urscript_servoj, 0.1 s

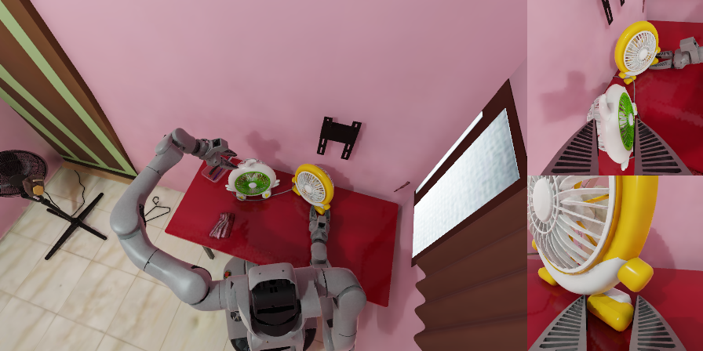R joints -107 2 2 -120 5 -11 -15, 488 -322 18, 91 -27 -32, -28 -96 -1, 72. L joints -44 56 103 -91 -48 26 -63, 605 103 371, 22 -57 -79, -97 -4 -24, 55. Camera -181 22 1410, 55 -4 -83, -11 -99 -3
servoj([-1.8687, 0.0345, 0.0295, -2.0860, 0.0788, -0.1880, -0.2582]) # right
rq_move(101) # right
servoj([-0.7723, 0.9728, 1.7985, -1.5962, -0.8454, 0.4549, -1.0963]) # left
rq_move(138) # left

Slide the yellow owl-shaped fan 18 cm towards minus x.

servoj([-1.9676, -0.0136, 0.0631, -2.1255, 0.1086, -0.1362, -0.1745]) # right
rq_move(188) # right
rq_move(137) # left
